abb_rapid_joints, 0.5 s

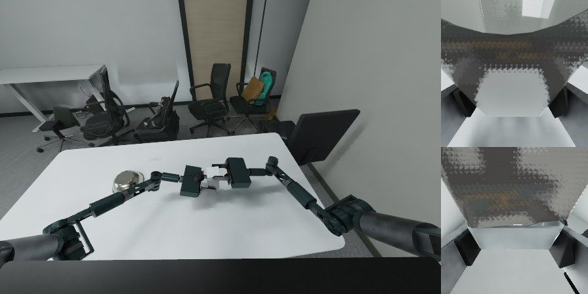R joints -58 89 64 -44 -61 -85 -108, 521 23 200, -14 97 21, -99 -14 0, 59. L joints -112 -77 142 -59 64 -52 -72, 519 37 98, -2 -96 -27, -100 1 1, 59. Torso joints 144. Base. Camera 105 1 775, 71 0 -70, -1 -100 0
T_ROB_R: MoveAbsJ [-57.6,88.6,64.5,-43.5,-60.5,-85.2,-108.3], vmax, fine, tool0;
T_ROB_R: g_MoveTo 59.2;
T_ROB_L: MoveAbsJ [-111.8,-76.8,141.8,-59.2,63.5,-51.8,-71.8], vmax, fine, tool0;
T_ROB_L: g_MoveTo 59.3;
Set_torso [143.6];
Set_base [0.0,0.0,0.0];

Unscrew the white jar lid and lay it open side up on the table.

T_ROB_R: MoveAbsJ [-59.8,84.9,63.3,-57.2,-59.2,-80.8,-99.6], vmax, fine, tool0;
T_ROB_R: g_MoveTo 18.0;
T_ROB_L: MoveAbsJ [-111.5,-76.4,141.5,-59.7,63.3,-51.7,-71.8], vmax, fine, tool0;
T_ROB_L: g_MoveTo 18.3;
Set_base [-0.1,0.0,0.0];
